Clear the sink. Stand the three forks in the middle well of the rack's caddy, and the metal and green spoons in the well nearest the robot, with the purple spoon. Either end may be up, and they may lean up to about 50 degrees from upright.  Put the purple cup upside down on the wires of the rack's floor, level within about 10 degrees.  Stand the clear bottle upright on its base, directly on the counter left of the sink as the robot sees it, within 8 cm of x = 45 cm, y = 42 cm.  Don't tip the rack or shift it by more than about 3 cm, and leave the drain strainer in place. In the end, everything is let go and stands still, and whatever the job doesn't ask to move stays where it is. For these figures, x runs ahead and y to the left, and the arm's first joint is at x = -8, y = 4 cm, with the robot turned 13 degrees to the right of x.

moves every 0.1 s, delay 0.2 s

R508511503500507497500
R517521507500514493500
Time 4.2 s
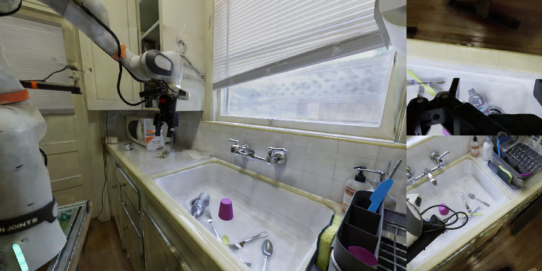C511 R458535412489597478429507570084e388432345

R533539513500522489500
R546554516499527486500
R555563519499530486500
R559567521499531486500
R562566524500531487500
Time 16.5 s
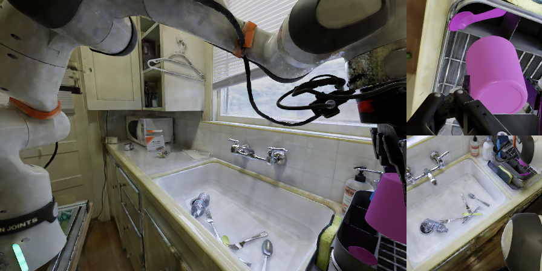C511 R579535306521597487554500584061e447458332

hold
hold
hold
hold
hold
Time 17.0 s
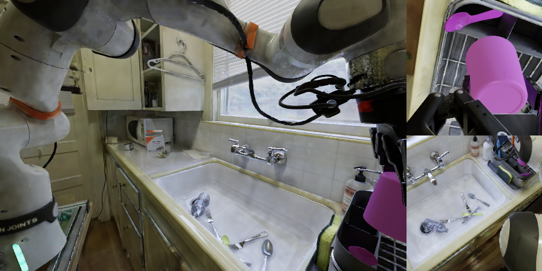C511 R580535306521597487553500584061e448459333

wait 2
R508508489
R518516478
R524528470501501500490
R528539467
R524551473
R520558482
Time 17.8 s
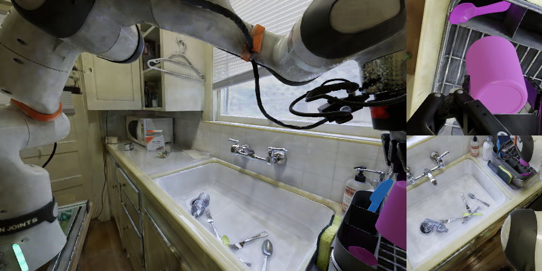C511 R583540300520597487554500584061e452464331

R516562491
R514562496500500497490
R511550497500500496490
R508539497500501496490
R505525498500501497490
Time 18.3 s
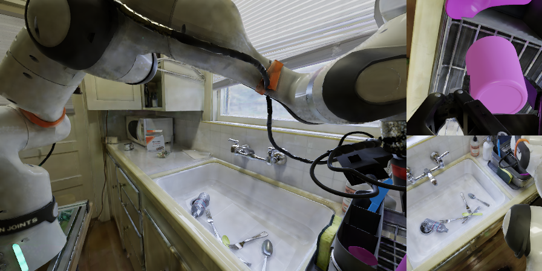C511 R587563296518597487554501584061e459475328

R503517498
R503510498
R503507498500501497490
R503505498500501497490
R502506498
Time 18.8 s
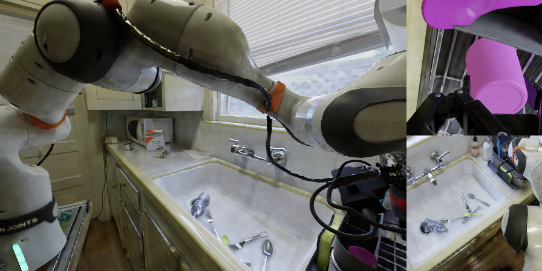C511 R588569296519597487554501584061e461479328

R502506498
R502505498
R501505498
R501505498
R500505499
R499505499
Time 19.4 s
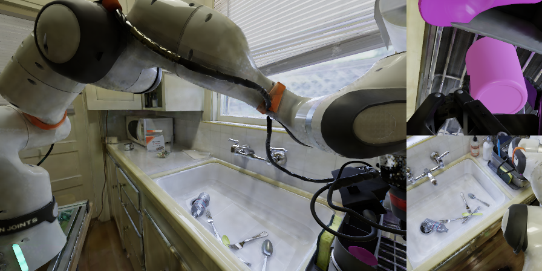C511 R589569296520597487554500584061e461479328

R497505500
R497504500
R497504500
R497504500
R497505501
R497504501500501501517
R497504501500501501517
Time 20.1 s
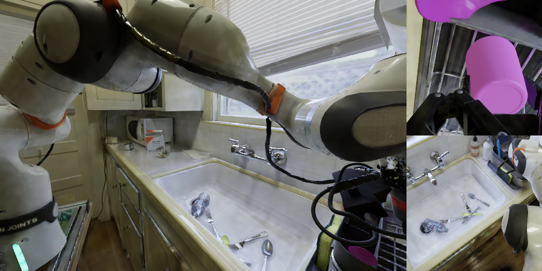C511 R589570295522597487554500584061e461479328

R497503501500501501517
R498501500500501500511
R499482502500500500500
R499465503500498500500
R495439511500493501500
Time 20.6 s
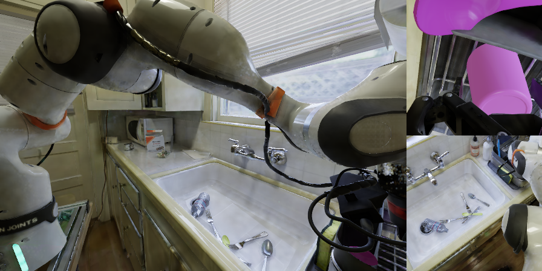C511 R588572296520597487554500584079e460478328

R489417518500489502500
R477413537500482504500
R466417553501477505500
R455447569500474506500
R447475579500473507500
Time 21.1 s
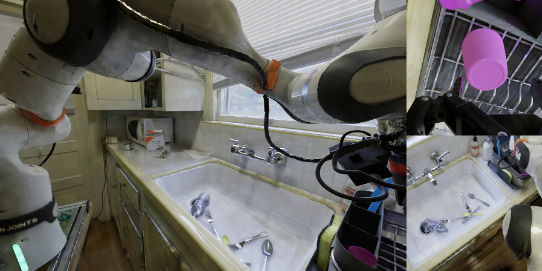C511 R588551302523597490543499590079e455469330

R444504581499474507500
R445522579499475506500
R450534573498477503500
R453539568498478502500
R456542563498479501500
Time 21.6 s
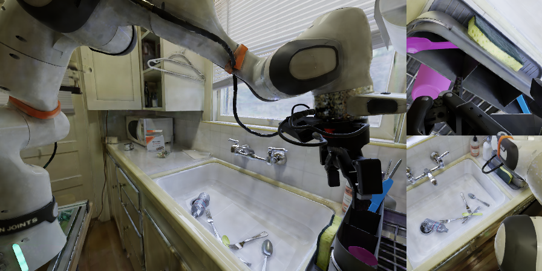C511 R573552332519598498515499599079e446456336

R459543560498480501500
R463544558497481500500
R466545557497482499500
R470548556497482499500
R473551556498482499500
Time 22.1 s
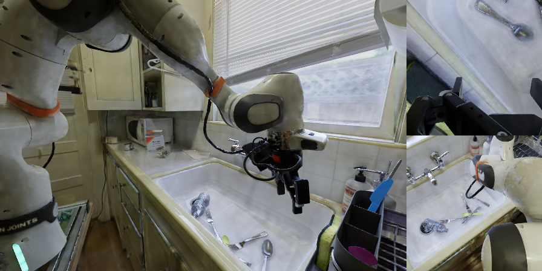C511 R559573357517599502494499600079e444455342

R478556555498482499500
R481559554499483499500
R484562553499483498500
R486564552499482498500
R490561547499483498500
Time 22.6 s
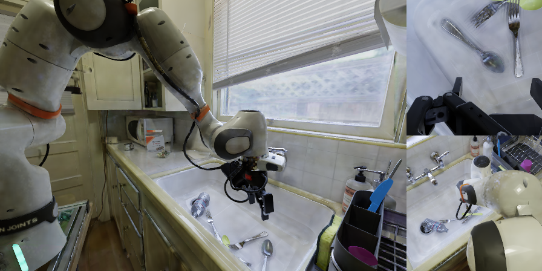C511 R547596378516599505477499597079e449460348

R493557541499483498500
R500545530499485498500
R508535521499486498500
R514519512499490497500
R517507506499493497500
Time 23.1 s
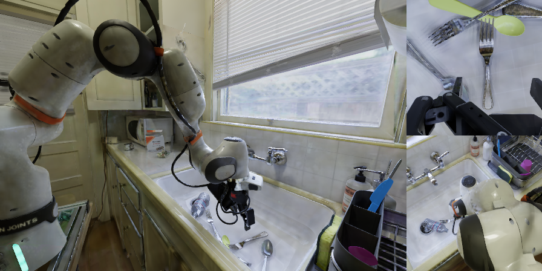C511 R538618392514599508461498592079e456471354

R517499505499494497500
R516495504499495498500
R515494503498496498500
R514495503498496498500
R511497502499497499500
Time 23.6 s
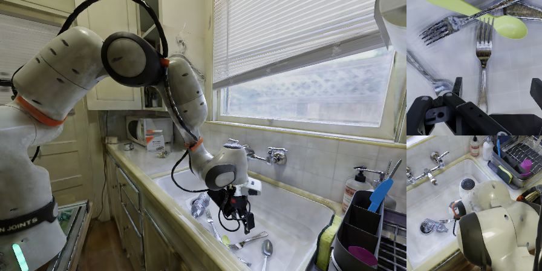C511 R540621393515598509458498591079e458475355

R506499501
R502501500
hold
hold
hold
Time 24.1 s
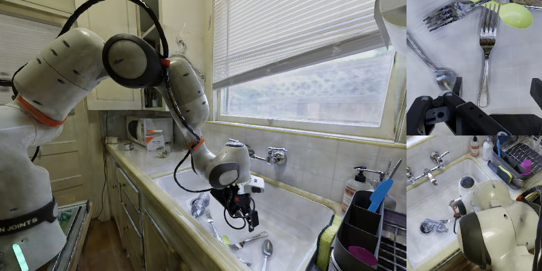C511 R543620393516598509455499590079e458475355

R498499501
R498499501
hold
hold
hold
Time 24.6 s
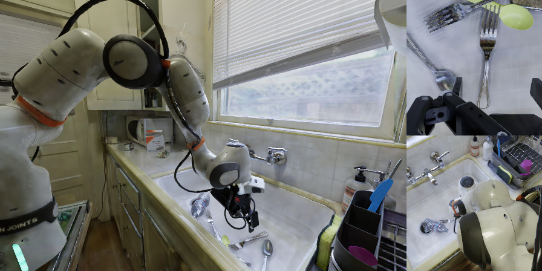C511 R543620394516598509455499589079e459476355

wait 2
R503523499499500500460
R507547499499501500460
R509556500499501500460
R513558502499501499465
R515544503500500497473
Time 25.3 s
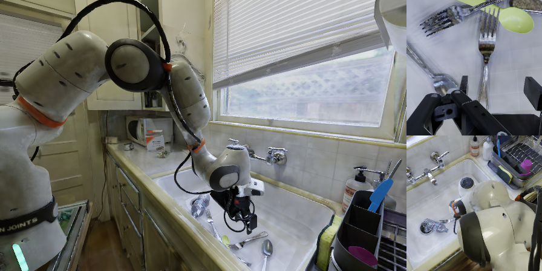C511 R542627393514599508456499590057e460480355

R516530504500500496483
R515517504500500496491
R513509503499499496500
R511505502499499496500
R509503501499499496500
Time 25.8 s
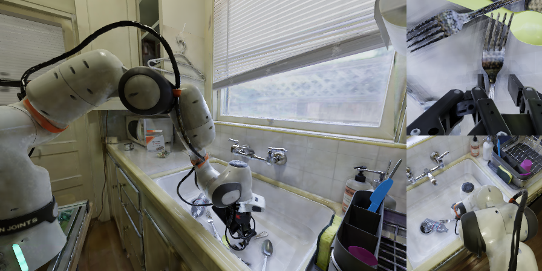C511 R543639394513599509456498590031e464490356

R507503500499499497500
R506503500499500497500
R506503500499500497500
R505503500499500497500
R504503501
